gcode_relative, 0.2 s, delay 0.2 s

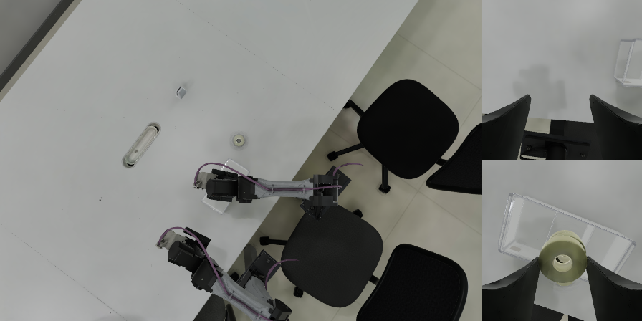R 332 30 125, 43 24 -87, 49 -87 0, 58. L 272 264 188, 48 9 -87, 18 -98 0, 75. Camera 261 7 1466, 6 -7 -100, -76 -65 0

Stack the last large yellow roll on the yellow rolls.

T1 G91 G1 X-0.8 Y0.3 Z-0.7 A0.0 B0.0 C0.0 S17.1
T2 G91 G1 X0.0 Y0.0 Z0.0 A0.0 B0.0 C0.0 S76.2
